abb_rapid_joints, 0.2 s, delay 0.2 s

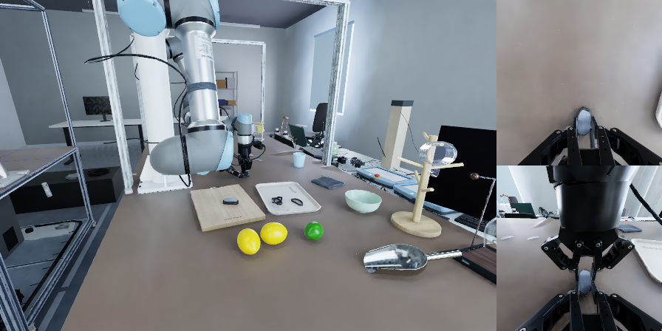R joints 4 -60 84 -54 39 72, 383 -65 17, 81 12 -57, 14 -99 -1, 29. L joints -24 -149 -67 -97 -106 -82, 413 -61 24, 0 0 -100, 15 -99 0, 33. Camera 49 -1247 464, 29 91 -31, 95 -31 0
T_ROB_R: MoveAbsJ [3.8,-60.4,83.7,-54.3,38.6,72.1], vmax, fine, tool0;
T_ROB_R: g_MoveTo 28.7;
T_ROB_L: MoveAbsJ [-24.3,-149.3,-67.1,-97.2,-106.1,-82.0], vmax, fine, tool0;
T_ROB_L: g_MoveTo 33.2;

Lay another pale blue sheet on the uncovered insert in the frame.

T_ROB_R: MoveAbsJ [3.9,-60.5,83.7,-54.3,38.7,72.0], vmax, fine, tool0;
T_ROB_R: g_MoveTo 0.3;
T_ROB_L: MoveAbsJ [-24.4,-149.5,-67.0,-97.2,-106.2,-81.9], vmax, fine, tool0;
T_ROB_L: g_MoveTo 0.0;
